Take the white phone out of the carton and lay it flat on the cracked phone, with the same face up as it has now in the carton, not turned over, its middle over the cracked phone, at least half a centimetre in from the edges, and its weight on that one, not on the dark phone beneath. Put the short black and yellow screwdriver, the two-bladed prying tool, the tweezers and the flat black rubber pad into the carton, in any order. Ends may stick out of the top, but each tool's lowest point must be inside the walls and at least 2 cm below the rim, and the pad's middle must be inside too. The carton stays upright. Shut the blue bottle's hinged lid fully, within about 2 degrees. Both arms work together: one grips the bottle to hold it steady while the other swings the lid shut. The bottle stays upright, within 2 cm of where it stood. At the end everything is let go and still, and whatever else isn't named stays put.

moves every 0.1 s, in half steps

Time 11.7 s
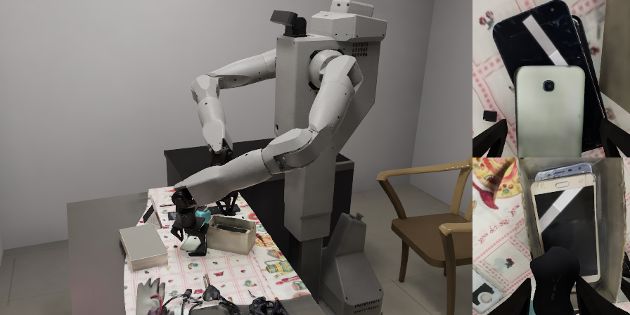C520 R487699641509599487456493411040e463611749 L456720629509596527595499470081e549625600

R523512438501478503490 L493428455517484500500e527484478
R526530471506484500490 L495446445515484499500e526492482
R517540483504492501490e530554481 L505464440516482497500
R509546488e532572499 L517472444522482493500
R510550497 L510476455517484496500
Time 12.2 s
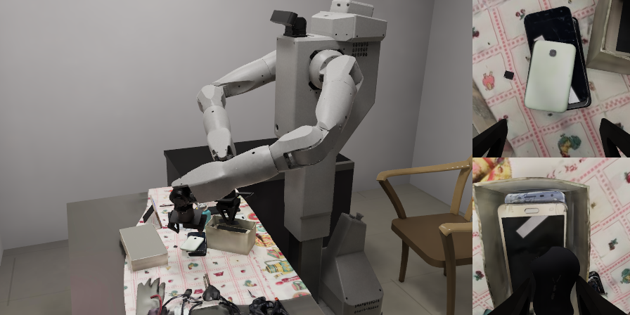C520 R490706632508599488464492407040e470620741 L455706617506590544599502484081e554622595

R513552511504498495490 L506468451516484497500
R509536503e525552507 L509458448522482498500
R500516494e526554510 L505466453518484498500
R507512498 L518470447516482497500
R512518513 L525468450520482497500
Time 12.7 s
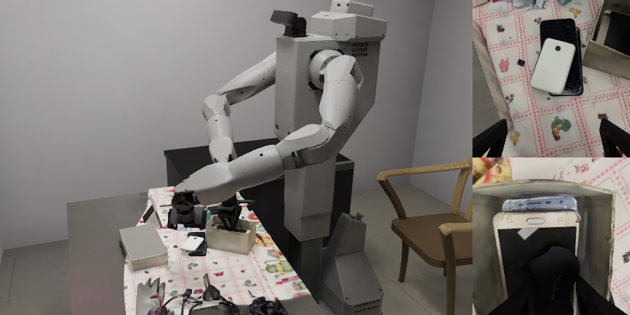C520 R491712633509599489466493406040e475630743 L456696607500580560600502498081e558621593

R502506507e515532510 L523480462515486499500
Re519538511 L522482459513486500500
R504504500 L523480468515488501500
R509514510 L524482470513490500500
L517488477509492499500
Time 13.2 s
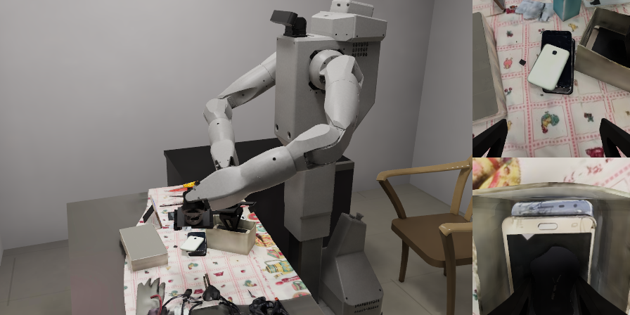C520 R493714634510599491466495406040e477635744 L461691600493572569600501508081e564620590

R493492495e519530507 L514490480507492498500
R494494498e521532508 L513492483506494500500
R506508502 L512492485506494500500
R507514511 L514494486504494500500
R496496499 L512494485504496500500
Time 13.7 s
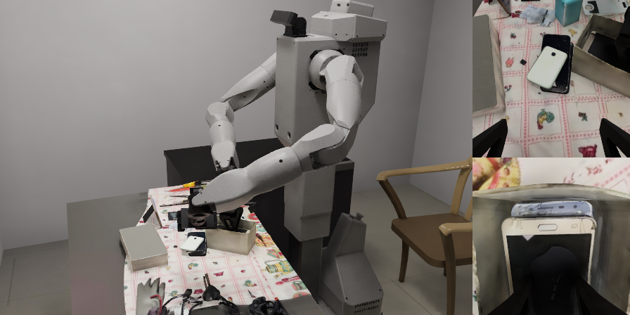C520 R492714634510599491466495406040e479638745 L464688597490568572599501513081e568619589

R493492495 L512492485504496500500
R496496499e514520503 L508492490504496500500
R498498499499500502514e514520503 L505498493
R506506502500502500508 L504500495
R503504503502500501507 Le501492496
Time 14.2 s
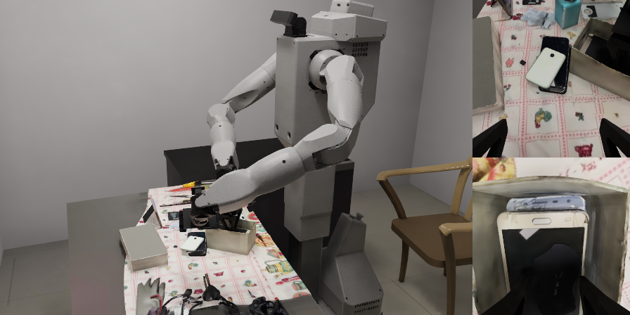C520 R491713634509599490466494406046e480640746 L465687596489566574599500515081e569619589

hold
R497494497 L500498494
R499496497 L496496494
hold
hold
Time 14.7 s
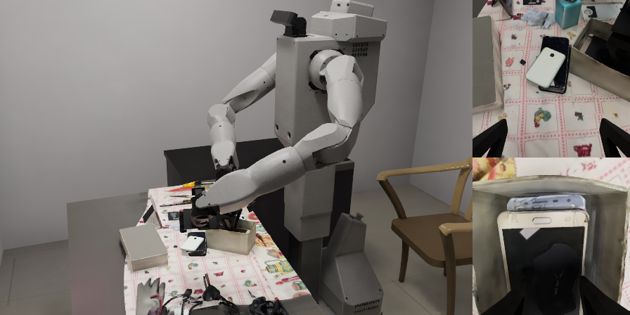C520 R491713633509599490465494406047e481641746 L465687596489566574599500515081e569618588

hold
hold
hold
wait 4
R497474501
R497446501
